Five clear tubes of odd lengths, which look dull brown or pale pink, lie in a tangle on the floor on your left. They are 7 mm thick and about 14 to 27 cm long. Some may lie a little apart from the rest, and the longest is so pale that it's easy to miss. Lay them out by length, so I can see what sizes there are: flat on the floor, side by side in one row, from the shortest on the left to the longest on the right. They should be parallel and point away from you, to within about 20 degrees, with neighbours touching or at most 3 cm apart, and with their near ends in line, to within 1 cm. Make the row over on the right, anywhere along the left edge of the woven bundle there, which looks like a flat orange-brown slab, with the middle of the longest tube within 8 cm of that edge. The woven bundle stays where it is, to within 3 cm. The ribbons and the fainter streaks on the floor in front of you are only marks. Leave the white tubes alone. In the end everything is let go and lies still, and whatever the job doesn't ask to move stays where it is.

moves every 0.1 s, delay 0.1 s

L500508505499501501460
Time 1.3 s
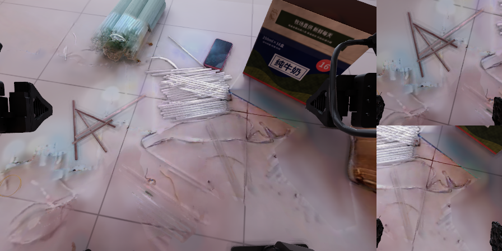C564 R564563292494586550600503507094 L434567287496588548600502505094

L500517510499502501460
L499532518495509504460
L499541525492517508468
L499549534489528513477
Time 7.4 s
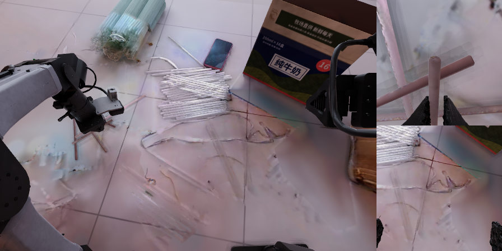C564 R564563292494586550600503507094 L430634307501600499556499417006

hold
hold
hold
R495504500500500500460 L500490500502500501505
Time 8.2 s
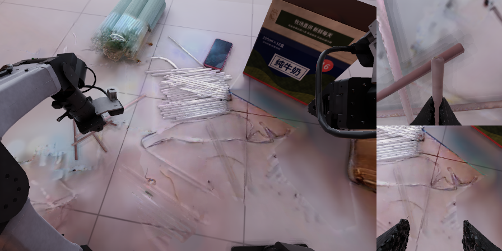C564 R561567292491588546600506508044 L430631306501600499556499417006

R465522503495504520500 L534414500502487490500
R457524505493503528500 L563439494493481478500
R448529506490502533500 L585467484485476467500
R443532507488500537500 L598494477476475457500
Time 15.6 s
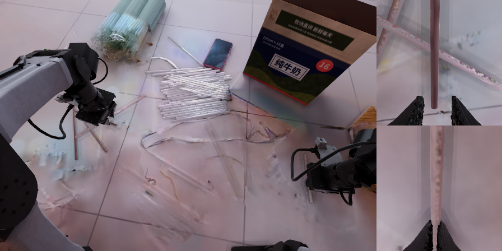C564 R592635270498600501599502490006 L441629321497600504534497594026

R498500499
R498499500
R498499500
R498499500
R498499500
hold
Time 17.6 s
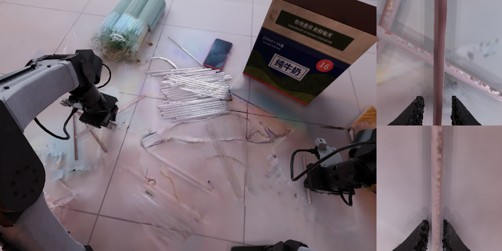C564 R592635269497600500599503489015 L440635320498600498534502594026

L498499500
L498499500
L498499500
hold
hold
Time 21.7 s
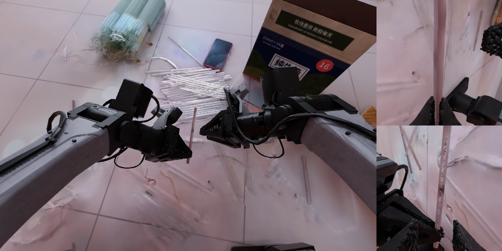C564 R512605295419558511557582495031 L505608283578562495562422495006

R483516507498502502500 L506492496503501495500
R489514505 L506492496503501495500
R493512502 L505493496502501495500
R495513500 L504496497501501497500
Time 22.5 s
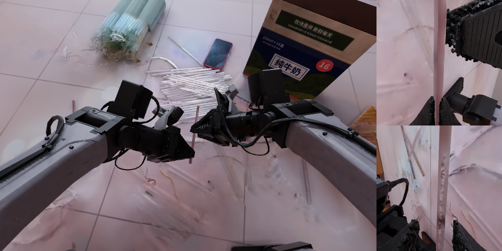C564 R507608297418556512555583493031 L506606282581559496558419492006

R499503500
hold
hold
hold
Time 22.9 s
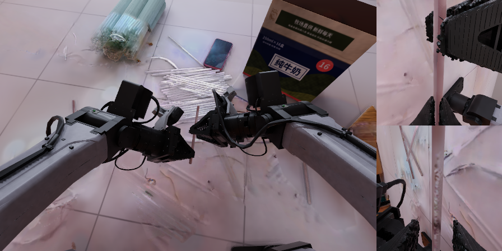C564 R506609297418555511555583493031 L506606282581559496558419492006

hold
hold
R501501499500500500474
R501501499500500500474
R501501500500500500488
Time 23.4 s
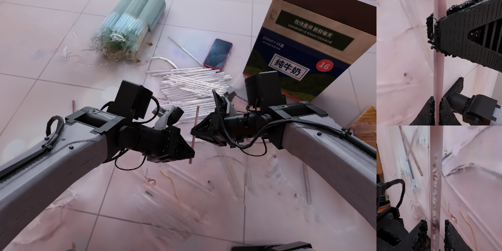C564 R506609297418556511555583492012 L506606282581559496558419492006

hold
hold
hold
R500500500501500500505 L500500500500500500523
R500500500 L499499500500500500523
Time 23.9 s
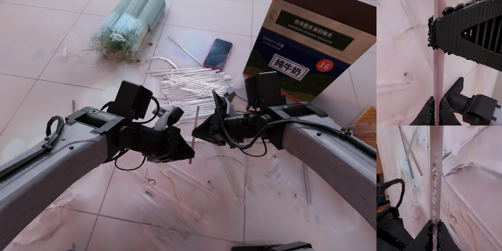C564 R506609296418556511555583492006 L506606282581559496558419493010

R508500499 L493495501500500500515
R515499498 L487490501
R530499493500500499500 L475484505502501501500
R543499488499500498500 L465478510504501502500
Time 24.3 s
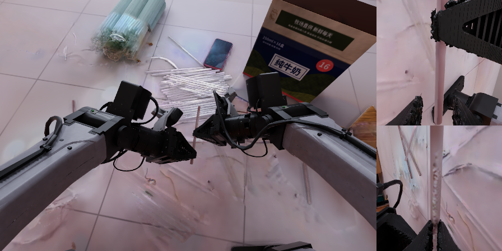C564 R508610297418556512556583494006 L505605281580559495559420493028

R559499480497499493500 L455479523509505508500
R567496474497497488500 L450486529512510514500
R574493472497495480500 L447501535514515523500
R578492471497494474500 L443519537513518530500
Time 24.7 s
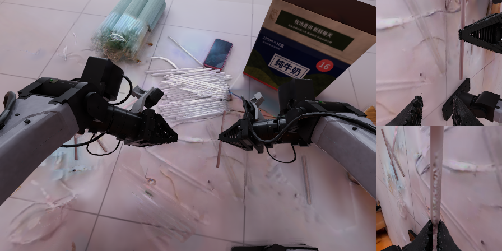C564 R528612295424563515562578489006 L493597290577564502564425481028

R580495467494493470500 L441526537512520534500
R581497463492494468500 L438527539512522536500
R582498462491494467500 L436526541511523536500
R584497463491494467500 L435527541510523537500
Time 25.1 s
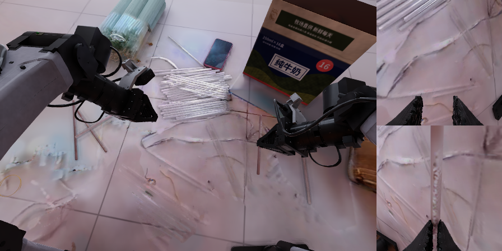C564 R553612290445582514582557488006 L478602305556583505576451458028

R585496464491495467500 L433527541508524538500
R586495466491495467500 L432527541506524539500
R582505468491495468500 L434530540503523536500
R580514470492496470500 L436534536501521534500
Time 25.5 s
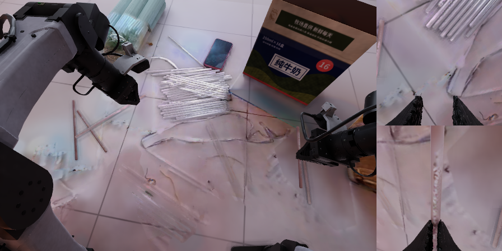C564 R579613283473596508595528486006 L463608320528596509576484437028

R564530478494496477500 L446543525497516527500
R548545483495497484500 L455548517496511521500
R528549490496496490500 L467547510496507514500
R519546497498497493500 L476545509498504510500
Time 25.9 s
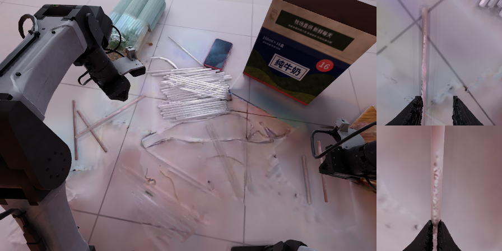C564 R595623276492600502599508487006 L450618327508599508567501425028

R514533501501498494500 L482542505498502507500
R512525502501499495500 L485541503497500506500
R510514501501500496500 L486532504498500505500
R508507499 L486526503497499505500
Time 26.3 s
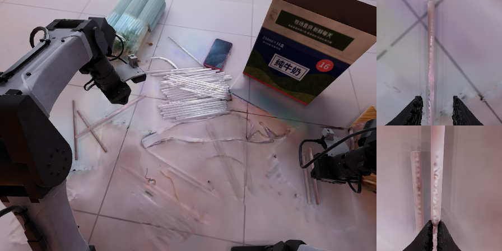C564 R597634276495600502599505489006 L449625328505599509564503424028

R506502497 L486521502497499505500
R504501495 L487521500496499505500
R503501493 L487521499496499505500
R502501493497501500500 L487521498495499504500
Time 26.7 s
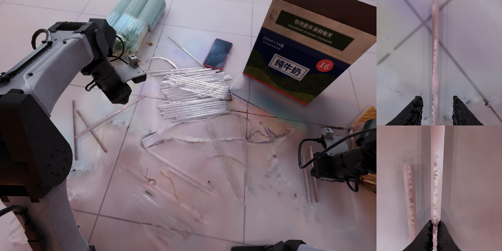C564 R598635278497600504599503489006 L448626330504599510564505424028

R502501493 L488518498495499504500
R500501494 L491511498497500503500
R499501495 L495502499
R498500496 L500497500
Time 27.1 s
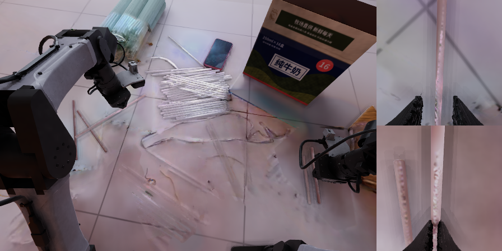C564 R599635277498600503599502489006 L445632329501600506565504424028

R498500497 L501496500
R497500497 L501496500
R497500497 L502497500
R498500498 L502497500
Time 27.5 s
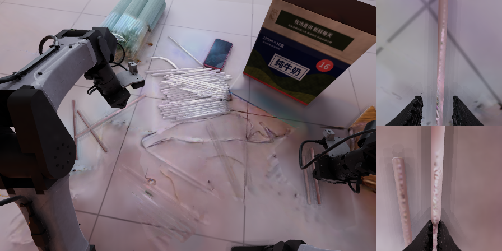C564 R599635276498600502599502489006 L445632329500600506564504424028

L501497500
L501497500
L501497500
L501497500
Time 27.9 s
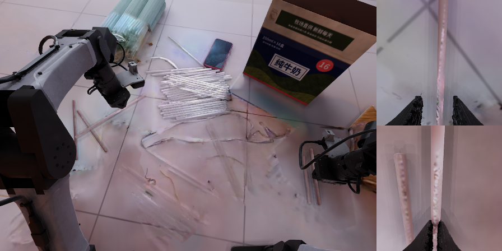C564 R599635276497600502599503489006 L445632329500600505564504424028

L501497501
L501497501
L501497501
L501497501
L501497501
L501497501
L500497501
R500500501500500500514 L500502500499499500500
R500500501500500500509 L500508500498499499500
R500500501500500500505 L501514500497499499500
L501519499496498499500
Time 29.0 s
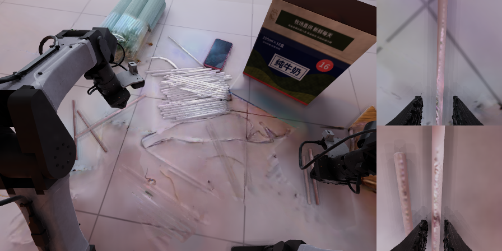C564 R599636276497600501599503489015 L445632329500600505564504424028

L501523499495498499500
L501527499494498499500
L501527499494499499500
L501524500495499499500
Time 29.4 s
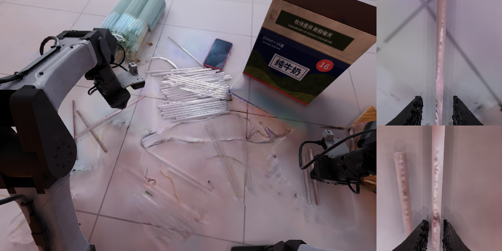C564 R599636276497600501599503489015 L445634328500600504564503424028

L501519501496498500500
L501516501497498500500
L501516501497498499500
L500516501497498499500
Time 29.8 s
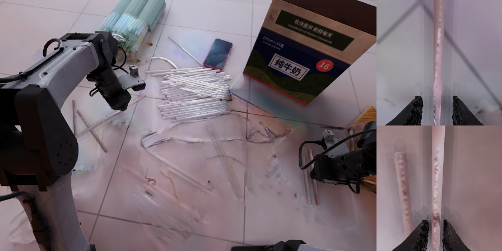C564 R599636276497600501599503489015 L445635328500600503564502424028

L501514501497499500500
L501508502
L501502502
hold
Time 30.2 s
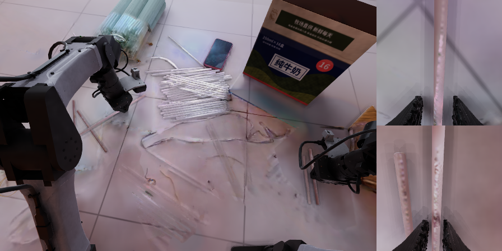C564 R599636276497600501599503489015 L445638329500600501565500424028

L500502499
L500502499
L500502499
L500502498
L500502498
L500501498
L500502498
L500502498
L500501498
L500502498
L500501498
L500501498
L500501498499500500477
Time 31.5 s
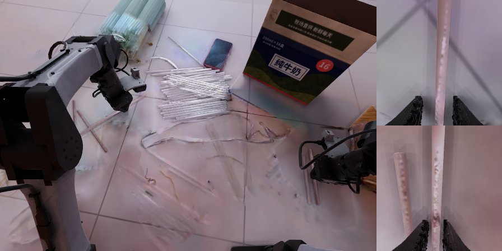C564 R599636276497600501599503489015 L445638329500600501565501424028

L500501498499500500477
L500502498499500499489
L501501497
L501501497
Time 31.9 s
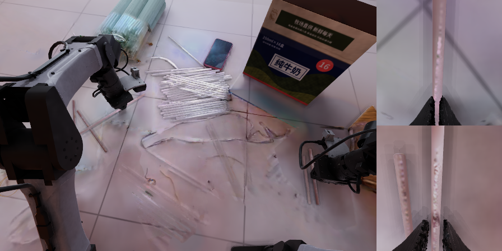C564 R599635276497600502599503489015 L445638329500600501565501424006

L502501497
R500489500 L502493497501500499505
R500479500 L502484498502500499500
R498460500501500501516 L502466498506500499500
R495446499501500502516 L501448498510499499500
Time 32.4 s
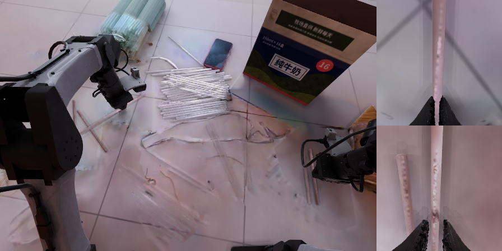C564 R599633276497600501599504489019 L445638329500600501565501424006

R477434501502500508509 L512426494508494492500
R459430503502500515500 L522407491505488485500
R433446504502500525500 L546413484500482473500
R412461507502500532500 L566428474496478463500
